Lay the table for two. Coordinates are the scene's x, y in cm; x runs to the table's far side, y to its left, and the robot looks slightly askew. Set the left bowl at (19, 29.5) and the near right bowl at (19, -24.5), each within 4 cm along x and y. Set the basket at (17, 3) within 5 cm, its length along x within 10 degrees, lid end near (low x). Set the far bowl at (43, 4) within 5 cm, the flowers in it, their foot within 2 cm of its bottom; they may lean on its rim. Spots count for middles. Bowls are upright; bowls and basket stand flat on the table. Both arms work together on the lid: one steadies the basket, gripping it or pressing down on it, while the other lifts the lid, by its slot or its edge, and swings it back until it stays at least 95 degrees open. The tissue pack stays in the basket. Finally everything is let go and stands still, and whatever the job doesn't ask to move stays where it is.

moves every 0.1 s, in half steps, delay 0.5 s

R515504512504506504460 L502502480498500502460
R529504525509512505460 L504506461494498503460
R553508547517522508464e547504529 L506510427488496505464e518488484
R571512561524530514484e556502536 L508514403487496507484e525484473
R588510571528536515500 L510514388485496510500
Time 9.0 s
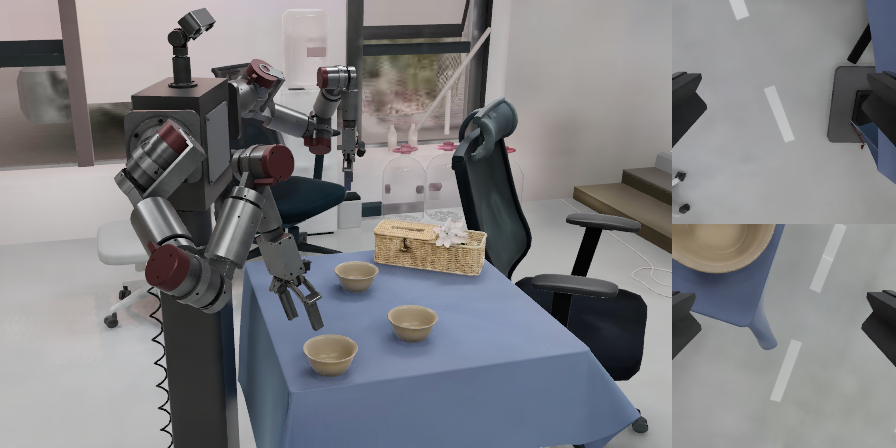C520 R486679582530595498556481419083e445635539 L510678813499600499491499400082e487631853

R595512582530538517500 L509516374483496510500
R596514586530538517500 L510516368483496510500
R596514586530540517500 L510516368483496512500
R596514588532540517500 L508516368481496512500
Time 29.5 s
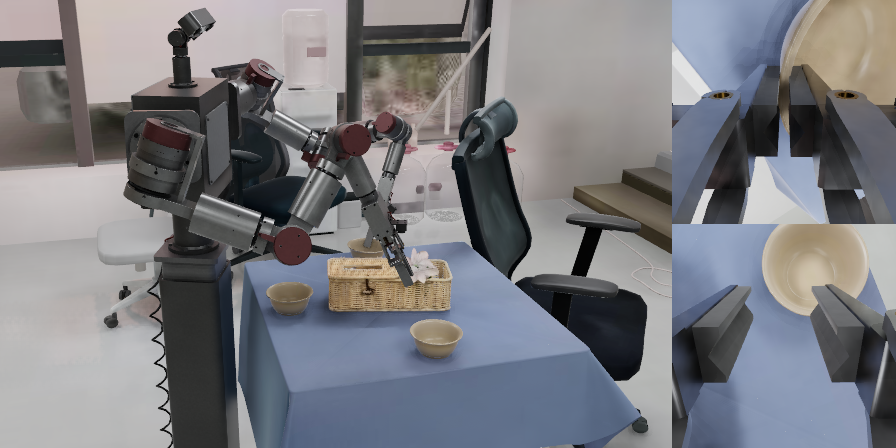C520 R542675633543590495489500401033e476641603 L523707766470588463489459410005e495641827

L507482507500500500524
L512466515500500500506
L513440511498500496500
L511422507497502494500
L480438462492506483500
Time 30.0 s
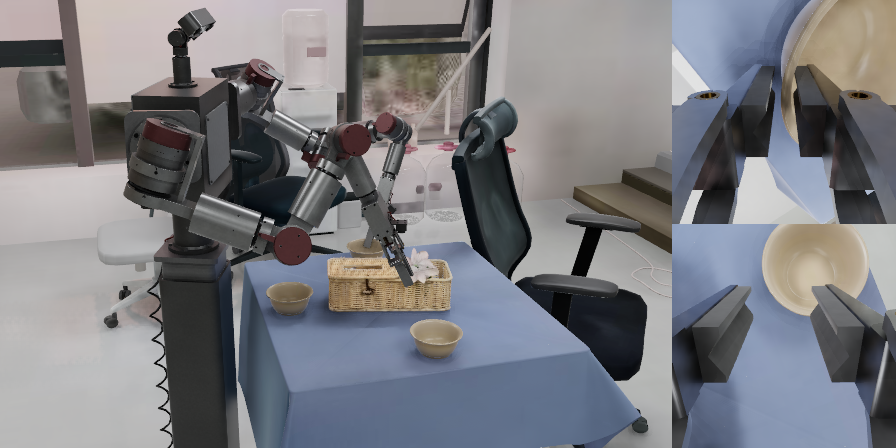C520 R542675633543590495489500401033e476641603 L523707766470588463489459409030e495640827

L449462419487508475500
L430482407487512475500
L429484403487514473500
L427488401487514473500
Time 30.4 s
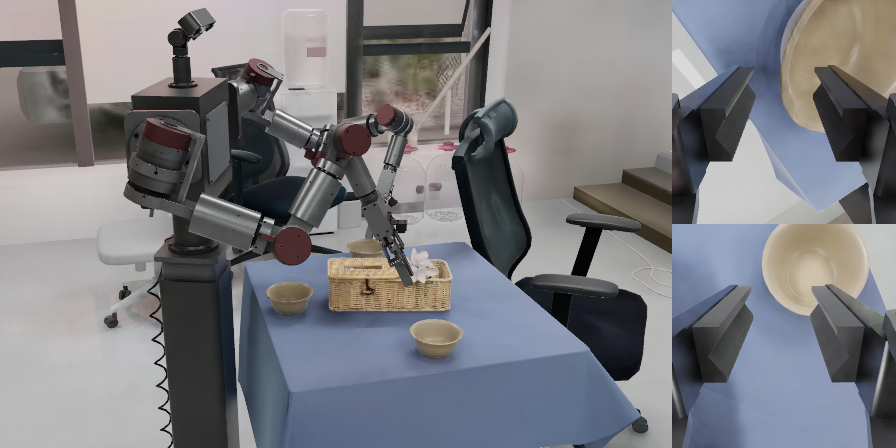C520 R542675633543590495489500401033e476641603 L524698768471588464489459409035e495640828

L427492401487512473500
L427496399487512473500
L427500399487512473500
L427502399487512473500
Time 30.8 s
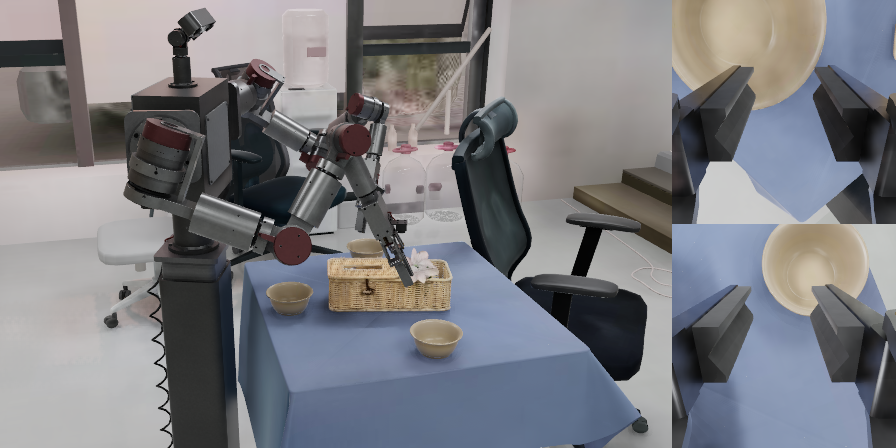C520 R542675633543590495489500401033e476641603 L514690750486589457475455415035e491645828

L427504397487512473500
L427506399487512475500
L427508399487512475500
L434508410490510477500e442534446
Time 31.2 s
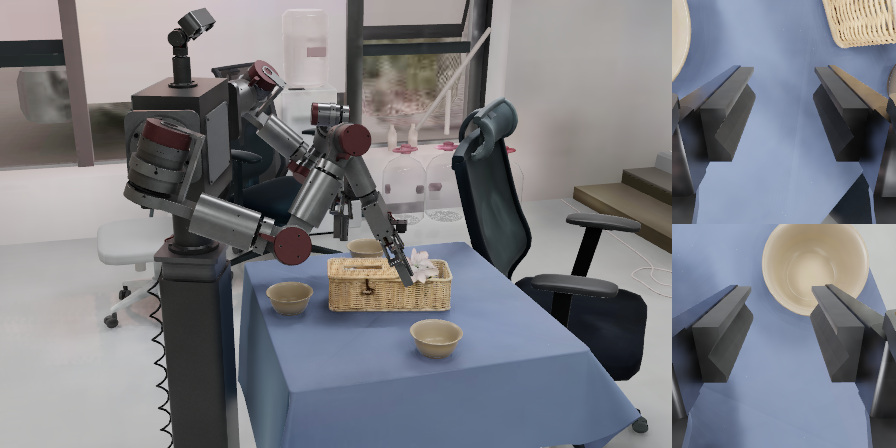C520 R542675633543590495489500401033e476641603 L499690729500586450459454421035e485653820

L442508424490508481500e443530454
L456506446493506487500
L470506465495504490500
L488502483
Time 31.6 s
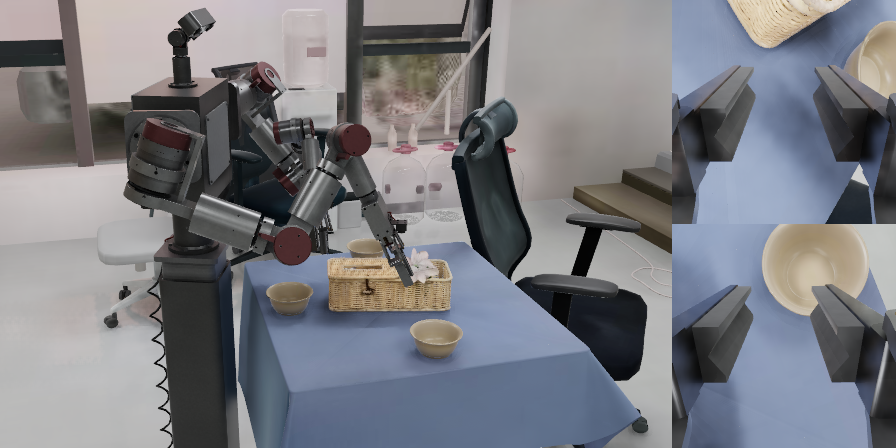C520 R542675633543590495489500401033e476641603 L486691708512580442444457429035e477659810

L496500496
hold
hold
L505514489
